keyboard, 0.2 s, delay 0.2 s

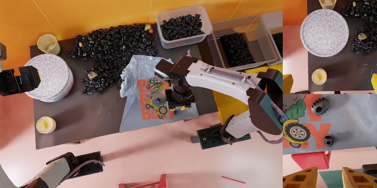R 145 765 156, 4 94 -34, 100 -2 7, 29. L -359 514 187, -9 88 47, 98 0 20, 94. Camera 834, 0 96 27, 100 0 0

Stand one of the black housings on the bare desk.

R> f5 x1
